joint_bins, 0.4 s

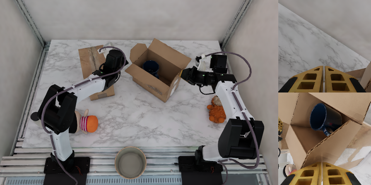R joints -4 83 63 -33 -44 22, 366 -220 205, 51 64 -57, 4 -68 -73, 0. L joints -30 109 73 10 -21 -47, 502 74 187, 91 -13 -39, 14 -80 58, 0. Camera -157 6 973, 49 -3 -87, -1 -100 3

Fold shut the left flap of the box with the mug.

145 140 132 147 141 145 0 128 128 128 128 128 128 0
